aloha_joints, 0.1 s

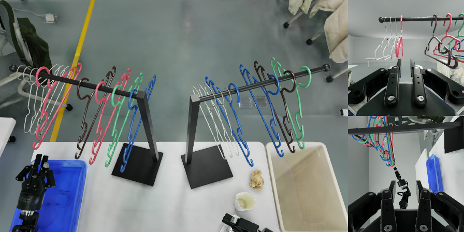R joints -17 -55 65 101 123 -35 -40, 259 -186 335, 48 88 -5, -8 -1 -100, 39. L joints 3 34 -85 -72 -66 -35 30, 432 441 411, 93 -18 33, -19 -98 0, 21. Camera 159 -25 1223, 48 2 -88, 2 -100 -1
[0.054, 0.597, -1.490, -1.251, -1.152, -0.604, 0.531, 0.24, -0.302, -0.967, 1.131, 1.758, 2.144, -0.617, -0.693, 0.45]

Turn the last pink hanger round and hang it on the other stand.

[0.052, 0.614, -1.498, -1.241, -1.168, -0.589, 0.542, 0.25, -0.302, -0.967, 1.131, 1.758, 2.144, -0.617, -0.693, 0.45]
